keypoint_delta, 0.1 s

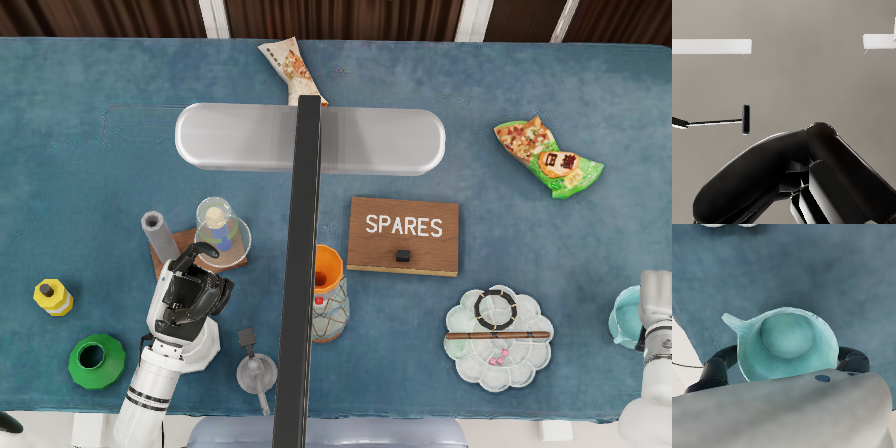R 473 1144 361, 1 100 0, 24 -1 97, 94, tips -2 77 138, -10 161 145, -18 70 92, -34 75 80, -51 77 69. L -153 903 343, 50 -87 1, -2 0 100, 40, tips -1 94 123, 16 130 147, 20 69 88, 37 74 78, 53 77 69. Camera 1209, 0 91 42, 100 0 0

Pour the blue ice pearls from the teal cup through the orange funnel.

R494508500508498514505499481t500500500i500499500 L500500500500500505500500495t500500499i500500500
